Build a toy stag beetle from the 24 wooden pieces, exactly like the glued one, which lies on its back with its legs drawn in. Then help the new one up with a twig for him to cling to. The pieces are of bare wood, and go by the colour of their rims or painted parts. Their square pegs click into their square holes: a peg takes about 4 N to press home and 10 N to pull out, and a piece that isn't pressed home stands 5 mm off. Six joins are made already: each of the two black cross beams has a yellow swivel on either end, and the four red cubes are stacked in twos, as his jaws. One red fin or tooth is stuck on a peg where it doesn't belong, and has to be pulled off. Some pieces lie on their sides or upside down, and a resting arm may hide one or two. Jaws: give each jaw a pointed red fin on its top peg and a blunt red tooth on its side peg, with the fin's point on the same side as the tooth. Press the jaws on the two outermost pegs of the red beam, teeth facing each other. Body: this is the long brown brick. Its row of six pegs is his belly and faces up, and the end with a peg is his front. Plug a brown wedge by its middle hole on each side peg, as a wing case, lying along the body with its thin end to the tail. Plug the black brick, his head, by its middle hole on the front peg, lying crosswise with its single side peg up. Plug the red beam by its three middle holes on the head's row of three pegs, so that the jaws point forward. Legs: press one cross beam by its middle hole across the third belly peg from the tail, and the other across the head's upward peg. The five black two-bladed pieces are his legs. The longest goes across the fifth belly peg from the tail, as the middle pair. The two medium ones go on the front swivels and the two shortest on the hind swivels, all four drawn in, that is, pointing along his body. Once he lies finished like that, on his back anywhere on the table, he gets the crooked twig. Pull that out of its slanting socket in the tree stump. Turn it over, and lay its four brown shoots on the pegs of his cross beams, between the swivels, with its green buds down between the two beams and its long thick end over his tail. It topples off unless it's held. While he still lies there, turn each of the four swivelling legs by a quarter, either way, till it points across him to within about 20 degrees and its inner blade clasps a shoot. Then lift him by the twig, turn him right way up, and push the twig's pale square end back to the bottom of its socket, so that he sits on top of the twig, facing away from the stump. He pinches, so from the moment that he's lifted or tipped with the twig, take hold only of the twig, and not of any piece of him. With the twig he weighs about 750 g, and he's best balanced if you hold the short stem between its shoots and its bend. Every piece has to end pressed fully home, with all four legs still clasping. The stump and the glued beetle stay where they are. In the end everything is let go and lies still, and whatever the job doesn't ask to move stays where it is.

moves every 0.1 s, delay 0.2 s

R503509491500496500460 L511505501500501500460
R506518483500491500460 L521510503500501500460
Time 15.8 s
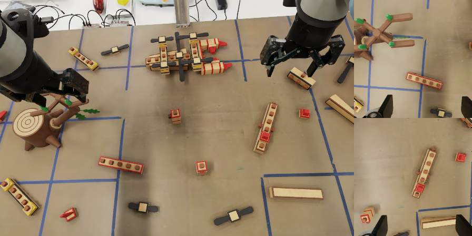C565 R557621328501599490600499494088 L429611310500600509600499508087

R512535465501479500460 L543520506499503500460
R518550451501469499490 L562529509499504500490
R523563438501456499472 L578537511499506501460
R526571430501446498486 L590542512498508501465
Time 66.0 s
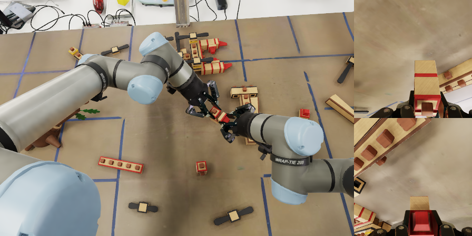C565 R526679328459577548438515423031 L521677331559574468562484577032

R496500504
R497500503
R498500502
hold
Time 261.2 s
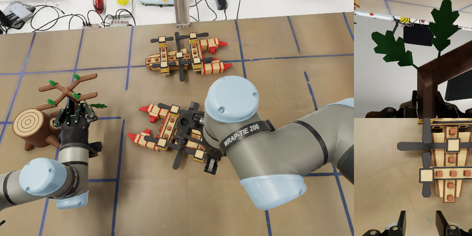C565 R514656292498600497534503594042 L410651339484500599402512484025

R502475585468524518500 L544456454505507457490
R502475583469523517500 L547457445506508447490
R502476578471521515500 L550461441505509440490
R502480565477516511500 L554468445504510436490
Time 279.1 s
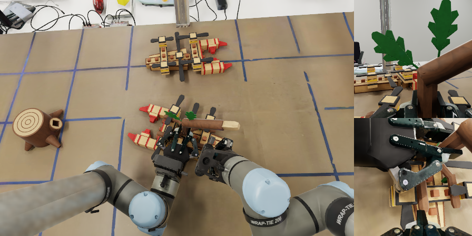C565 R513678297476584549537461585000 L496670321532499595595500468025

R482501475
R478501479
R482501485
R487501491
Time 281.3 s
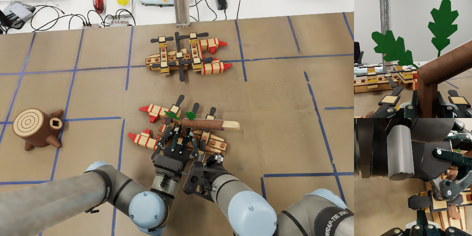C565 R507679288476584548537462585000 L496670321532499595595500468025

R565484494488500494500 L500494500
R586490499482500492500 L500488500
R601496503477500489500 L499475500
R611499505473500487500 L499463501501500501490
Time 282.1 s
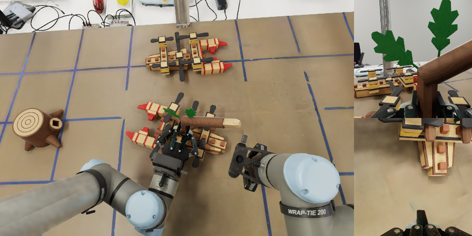C565 R545675288490597522533482593000 L494663321531500595595505469025

R580499504482500492500 L453457510513493544490
R565499503487500494500 L452461511513492547490
R544499502491500496500 L453465511513492548490
R527499501495500498500 L454467510512492549490
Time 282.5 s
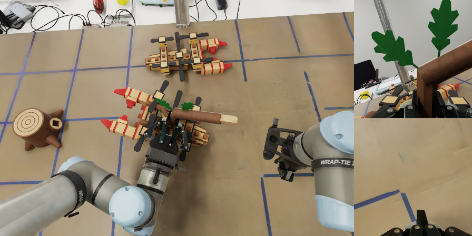C565 R567675289498600504532497595000 L484652323526500597589539476025

R515499501 L455470510511492549490
R507499501 L456472510511492549490
R504499501 L456476510510492549490
R502499501 L456478510509492550490
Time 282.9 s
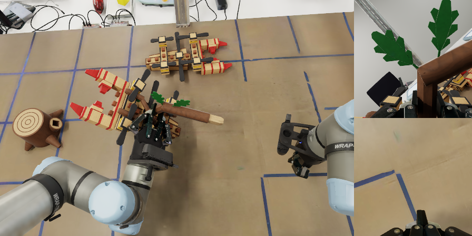C565 R573675290500600500532500595000 L473645326519500598567573487025

L456482510508492550490
L456484510507492550490
L455488510506492550490
L455490510505492550490
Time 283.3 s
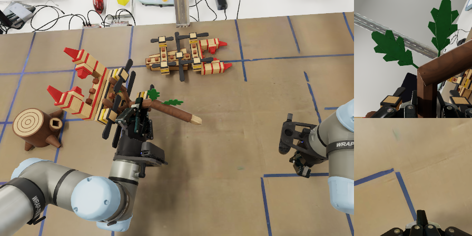C565 R574674290500600500532501595000 L463641328513500599532595496025

L455494510505492550490
L455496510504492550490
L454499510503493550490
L454500510502493551490
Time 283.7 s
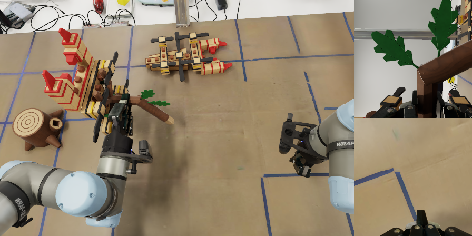C565 R574674290500600500532501595000 L452640330506500600491600500025

L453503510501493551490
L453505510501492551490
L452508510500492551490
L451510511499492550490
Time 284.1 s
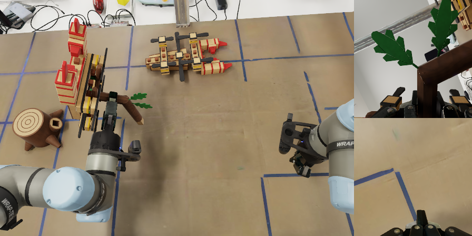C565 R574674290500600500532501595000 L441641333500501600450587499025

L450514511498492550490
L449516511497492549490
L450517511497493545490
L451518511496494542490
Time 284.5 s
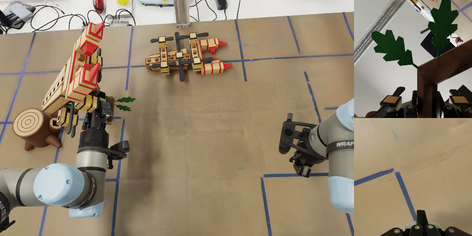C565 R574674290500600500532500595000 L429644335493501600420559494025

L455517510497495536490
L459516509497495532490
L466513508498496525490
L472511506498497520490
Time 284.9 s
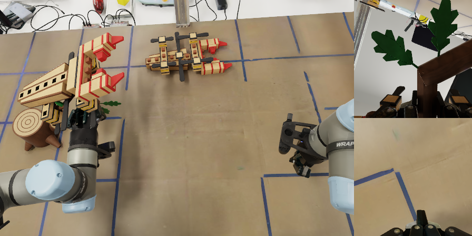C565 R574674290500600500532500595000 L417649337488501599405529488025

L480506505499498513490
L487503503499499508490
L493500502500499504490
L496499501
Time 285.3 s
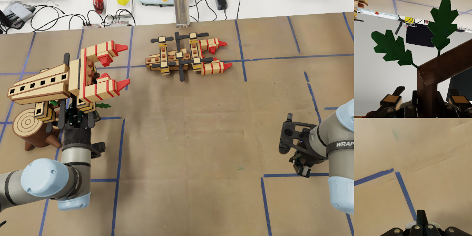C565 R574674290500600500532500595000 L411652339485501599402514485025

L498498501
L499498501
L499498501
hold
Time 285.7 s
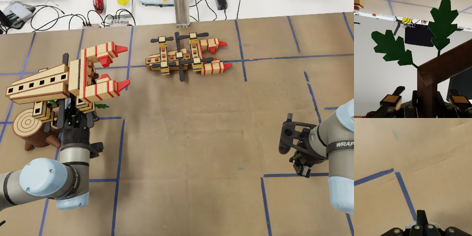C565 R574674290500600500532500595000 L410652339485501599402512485025

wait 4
L498502500
L494504499499501500490
L492506498
L490508498
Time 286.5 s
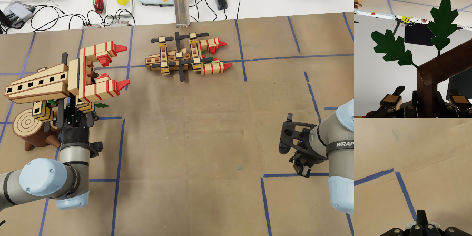C565 R574674290500600500532500595000 L410651339485500599402512485025

L491508497
L493507498
L494506498
L495505498
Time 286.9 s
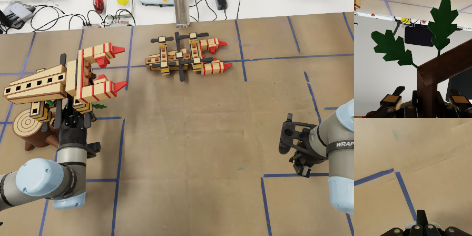C565 R574674290500600500532500595000 L408653339485501599402512485025

L496504498
L496504498
L497504498
L497504499
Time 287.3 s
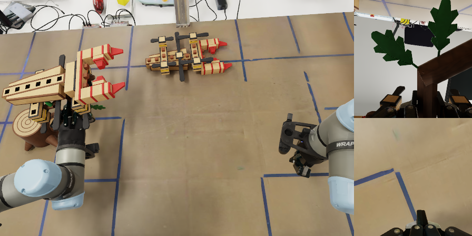C565 R574674290500600500532500595000 L407654339485501599402512485025

L497504499
L496504499
L497504499
L498503499
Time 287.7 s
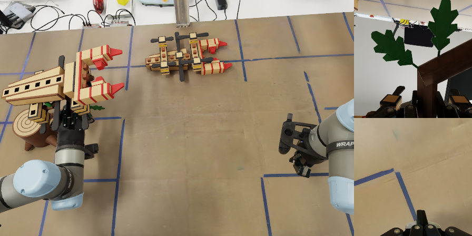C565 R574674290500600500532500595000 L406654339485501599402512485025

L499502499
L500502499
L500502499
L500501499
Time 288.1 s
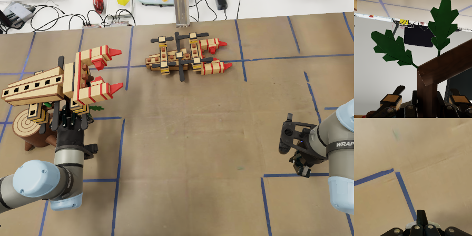C565 R574674290500600500532500595000 L405655338485501599402512485025

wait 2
L498502499
L497503499
L495504499
L493505499
L492505499
L492505499
L492505499
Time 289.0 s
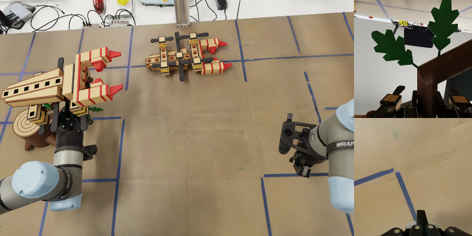C565 R574674290500600500532500595000 L404656338485501599402512485025

L492505499
L492505499
L492505499
L492505499
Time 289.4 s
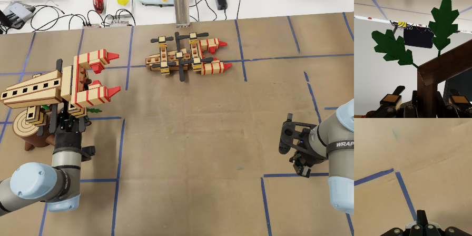C565 R574674290500600500532500595000 L402657338485501599402512485025

L493504500
L494503500
L495503500
L496503500
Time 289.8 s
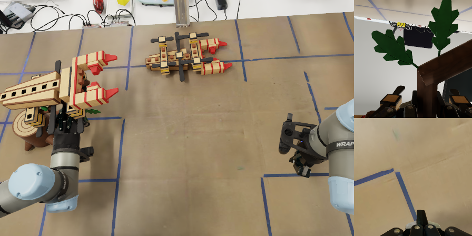C565 R574674290500600500532500595000 L400658337486501599402512486025

L497502500
L498502500
L498502500
L498501500
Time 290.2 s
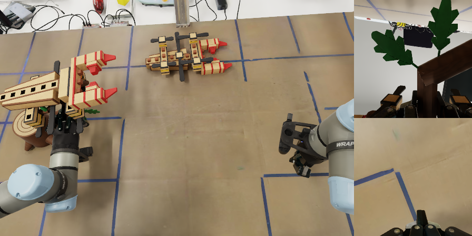C565 R574674290500600500532500595000 L400659338486501599402512486025

L498501499
L498501499
L499501499
R500500500500500500540 L500500500499499500514
R500500500500500500540 L502499500499499500514
R500500500500500500540 L502499500499499500514
R500500500500500500540 L502498500500500500514
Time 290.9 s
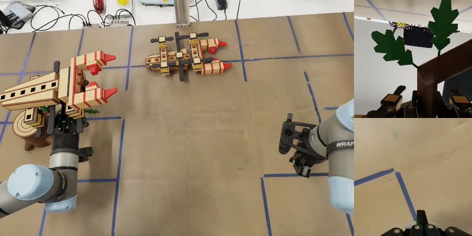C565 R574674290500600500532500595000 L400659337486501599402512486025

R500500500500500500537 L503498495500500500509
R500500500500500500522 L503499489
R500500500500500500510 L504501478
R500500500500500500510 L505503469
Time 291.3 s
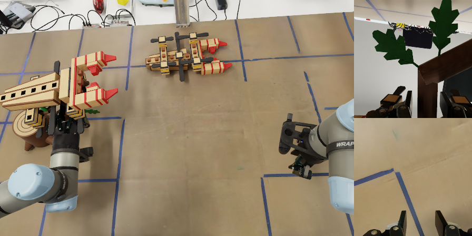C565 R574674290500600500532500595041 L400659337485501599402512485039

L506503461
L506504455
L506503459
L505503465
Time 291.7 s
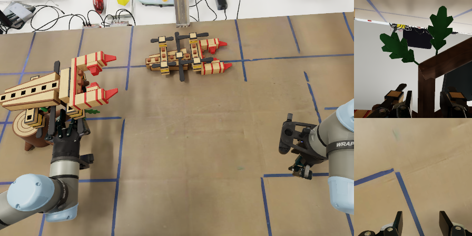C565 R574674290500600500532500595051 L402659329485502599402512485039

L504502476
L503501485
L501501492
L501500496
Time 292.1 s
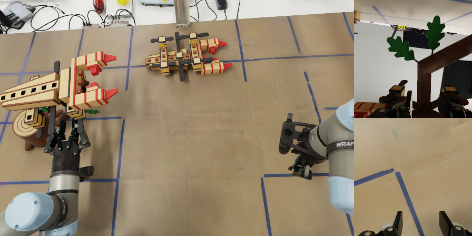C565 R574674290500600500532500595051 L403660321485502599402512485039

hold
hold
hold
hold
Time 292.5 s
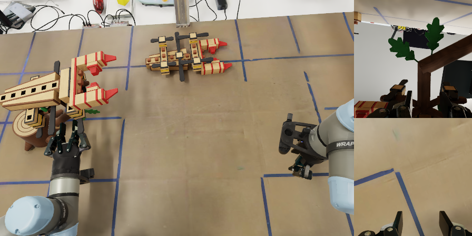C565 R574674290500600500532500595051 L403660320485502599402512485039

hold
hold
hold
hold
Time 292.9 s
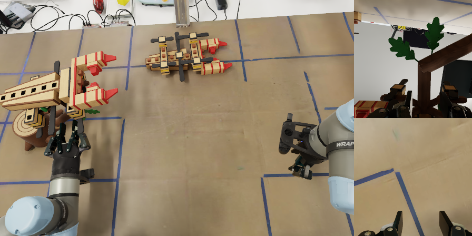C565 R574674290500600500532500595051 L403660320485501599402512485039

hold
hold
hold
hold
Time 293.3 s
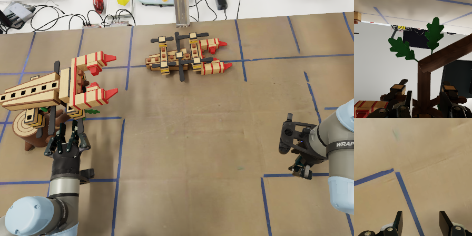C565 R574674290500600500532500595051 L403660320485502599402512485039

hold
hold
hold
hold
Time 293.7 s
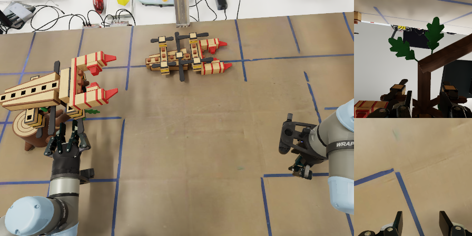C565 R574674290500600500532500595051 L403660320485501599402512485039

done
